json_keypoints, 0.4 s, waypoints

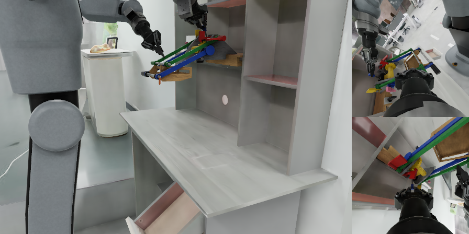R 567 92 453, 68 58 -45, -72 64 -26, 13. L 411 140 345, 22 -76 -61, -70 32 -64, 0. Camera 25 -881 410, 38 88 -28, 92 -40 0
{"right": {"points": [485.5, 22.8, 507.8, 578.7, 81.6, 457.6, 555.1, 102.6, 449.0]}, "left": {"points": [384.9, 231.8, 418.1, 403.7, 143.4, 338.5, 417.7, 137.0, 351.4]}}

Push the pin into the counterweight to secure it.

{"right": {"points": [487.5, 23.7, 505.2, 575.8, 86.2, 452.2, 561.4, 99.0, 447.0]}, "left": {"points": [384.7, 231.3, 418.6, 403.5, 143.2, 338.8, 417.5, 136.8, 351.7]}}
